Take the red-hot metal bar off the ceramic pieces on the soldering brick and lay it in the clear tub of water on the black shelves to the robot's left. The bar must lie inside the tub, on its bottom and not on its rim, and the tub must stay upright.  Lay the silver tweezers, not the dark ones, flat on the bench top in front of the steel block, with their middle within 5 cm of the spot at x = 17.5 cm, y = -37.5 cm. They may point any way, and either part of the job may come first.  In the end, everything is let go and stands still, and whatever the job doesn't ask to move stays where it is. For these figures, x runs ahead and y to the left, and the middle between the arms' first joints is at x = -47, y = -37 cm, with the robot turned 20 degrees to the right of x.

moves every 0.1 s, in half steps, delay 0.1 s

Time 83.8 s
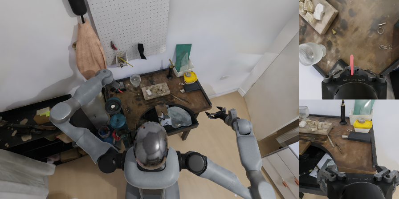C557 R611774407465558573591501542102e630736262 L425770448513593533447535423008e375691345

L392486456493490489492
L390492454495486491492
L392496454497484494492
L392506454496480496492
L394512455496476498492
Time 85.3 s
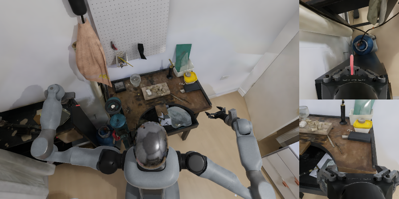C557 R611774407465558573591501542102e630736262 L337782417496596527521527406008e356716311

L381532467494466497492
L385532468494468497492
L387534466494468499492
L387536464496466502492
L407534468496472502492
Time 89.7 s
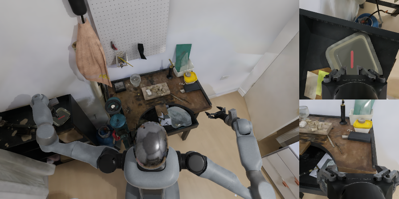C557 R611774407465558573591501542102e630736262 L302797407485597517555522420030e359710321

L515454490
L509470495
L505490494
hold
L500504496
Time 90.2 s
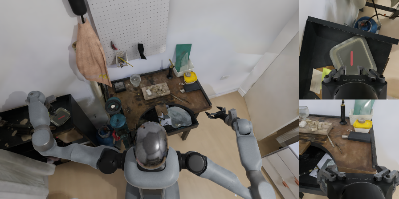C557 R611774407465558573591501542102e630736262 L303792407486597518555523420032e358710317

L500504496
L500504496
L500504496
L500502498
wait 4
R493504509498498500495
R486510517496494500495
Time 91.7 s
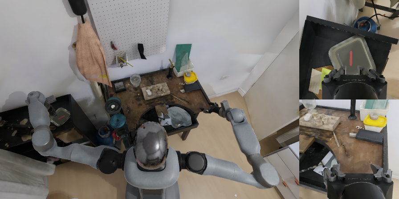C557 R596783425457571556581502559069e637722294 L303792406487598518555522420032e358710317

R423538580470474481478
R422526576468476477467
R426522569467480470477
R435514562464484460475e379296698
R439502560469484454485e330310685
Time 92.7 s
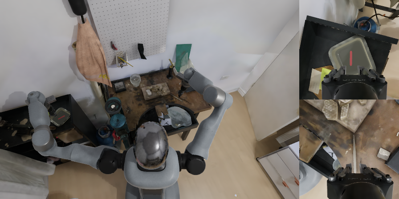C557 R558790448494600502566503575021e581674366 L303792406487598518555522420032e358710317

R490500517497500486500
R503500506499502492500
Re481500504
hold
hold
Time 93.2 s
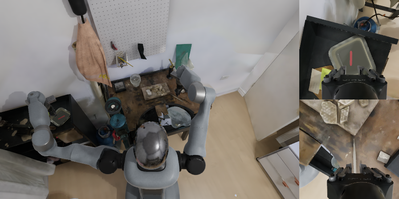C557 R556791450501600500566499575021e565673370 L303792406487598518555522420032e358710317

hold
hold
R496518504500498502500
R493532505500496502500
R494538503500496500500
R492530503
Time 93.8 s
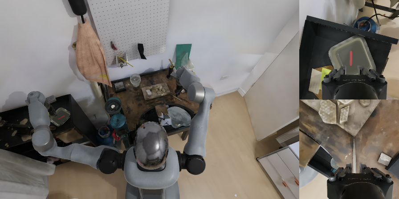C557 R556796451501600501564499576021e564675372 L303792406487598518555522420032e358710317

R492522503500496500500
R494518501e485510508
R498514502e485506506
R502514500
R502516500
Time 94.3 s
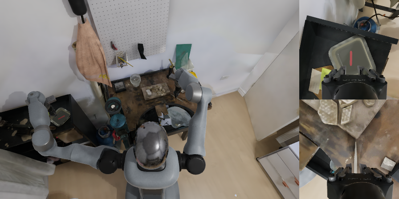C557 R554799451501600501563499578021e563677373 L303792406487598518555522420032e358710317

R500518500
R500514500
R500508500500500500478
R500502500500500500478
R500502500500500500488
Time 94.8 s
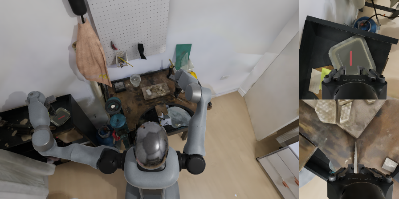C557 R555801451501600501563499577008e563678374 L303792406487598518555522420032e358710317

R500502500500500500493
R498502500500500500493
R500502500500500500493
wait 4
R500488500
R500476500
R496450502500496500493
R494430501
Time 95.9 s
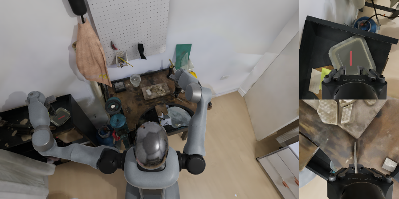C557 R554798451500600499562500578008e562676372 L303792406487598518555522420032e358710317

R473418507508488499493
R455414507510480499493
R429430503512468501493
R417448503516462504493e499464470
R410474497516458504493e512476479
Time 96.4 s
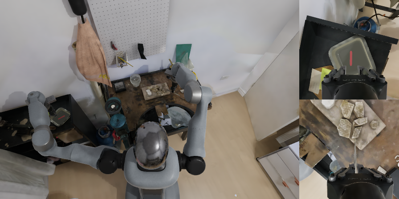C557 R538780453498599511540491591008e559667366 L303792406487598518555522420032e358710317

R404488496516456504493
R404496496516454504493
R406496496518454504493e520502500
R408498496518454504493e531512507
R400500493515454506493
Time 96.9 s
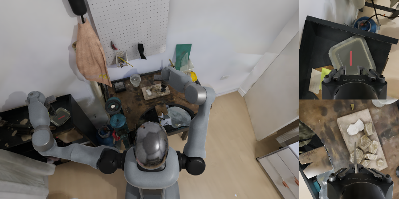C557 R516778454489597523504477597008e561665365 L303792406487598518555522420032e358710317

R402500496516454504493
R406500498516454502493e516526520
R408500498516454502493e525536527
R402500496515456508493
R404498498515454506493
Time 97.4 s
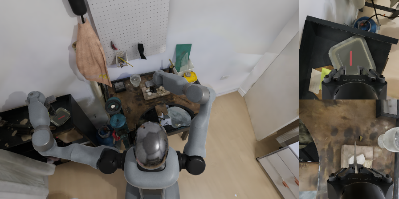C557 R491778454474592530465462586008e563671369 L303792406487598518555522420032e358710317

R406500496516454502493e497536526
R407498500518456502493e503546530
R406498498515458508493
R409516502514464505493
R407536502512468501493
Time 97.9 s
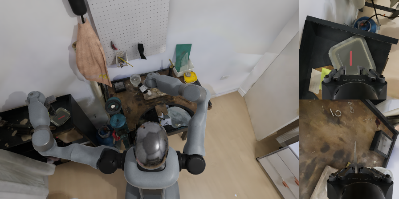C557 R466779454459586530437449559008e560681376 L303792406487598518555522420032e358710317

R411556501510476501493e470580541
R419564502508484501493e489610549
R436560497502490502493
R452546499500492502493
R472532503
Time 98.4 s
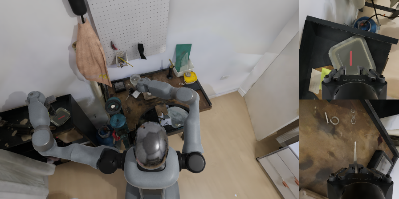C557 R448794454455584528428447544008e554699384 L303792406487598518555522420032e358710317

R484528502
R494520503
R498514502
R502508502
R502504504e512526503
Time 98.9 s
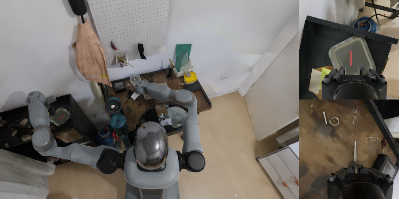C557 R446799453454584527428446545008e554709386 L303792406487598518555522420032e358710317

R502500504e512524503
hold
R504498504
R506498505
R506498505
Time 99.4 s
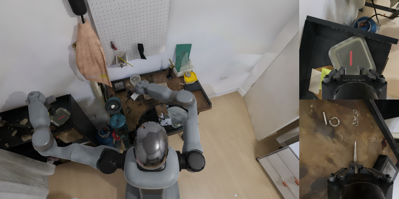C557 R446800453454584528429446545008e555712386 L303792406487598518555522420032e358710317

R504498504
hold
hold
R500498502502498500514
R500498500502498500513
R500496500500500502512
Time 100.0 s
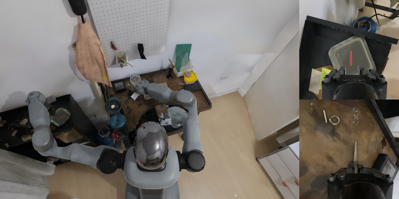C557 R446799454454584528428446544017e556712386 L303792406487598518555522420032e358710317

R500494500500500500505e510516501
R502484498e514514501
R501476494
R513452489500500502508
R524430482500500502507
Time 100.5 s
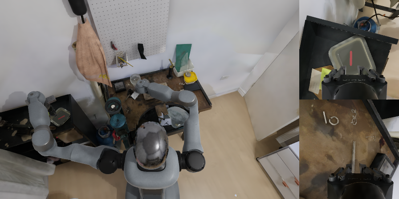C557 R447794453454584528428446544023e559711386 L303792406487598518555522420032e358710317

R528424483500500500509
R526432483500498500506
R518454486502498502505e533494493
R511472491e524506497
R501492490
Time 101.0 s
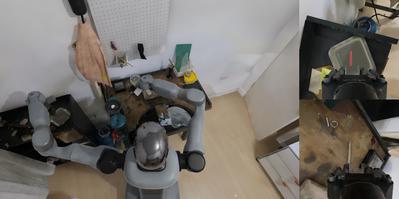C557 R453779450453584528429445544033e567705384 L303792406487598518555522420032e358710317

R498498496
hold
hold
hold
hold
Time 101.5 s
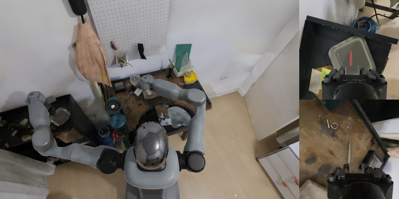C557 R453779449453584528429445544033e568706384 L303792406487598518555522420032e358710317

hold
hold
hold
hold
hold
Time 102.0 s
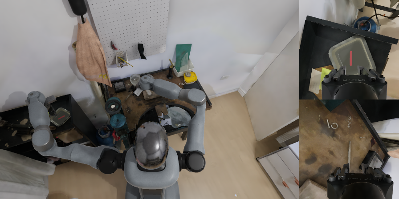C557 R453779449453584528429445544033e568706384 L303792406487598518555522420032e358710317

hold
hold
hold
hold
hold
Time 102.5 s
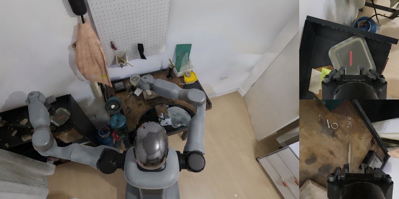C557 R453779449453584528429445544033e568706384 L303792406487598518555522420032e358710317

done
